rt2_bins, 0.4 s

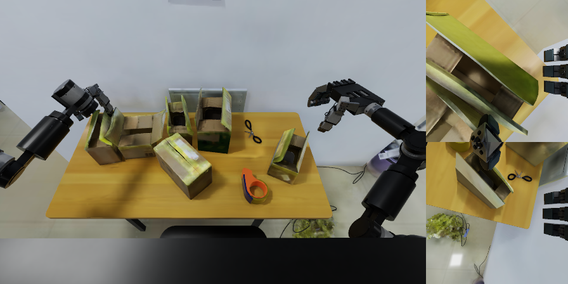R 569 -424 273, -17 7 -98, -90 40 19, 114, tips -111 -40 144, -162 -174 131, -136 -195 131, -109 -214 123. L 705 525 160, -18 -35 -92, 6 93 -37, 114, tips -110 43 144, -160 173 129, -134 195 129, -107 213 121. Base. Head 0 54. Camera 42 2 860, 58 0 -81, 0 -100 0

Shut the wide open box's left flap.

0 128 128 128 128 128 128 0 128 128 128 128 128 128 128 128 128 128 128 128 130 113 125 139 130 114 0 128 128 128 128 128 128 128 128 128 128 128 128 128 128 128 128 128
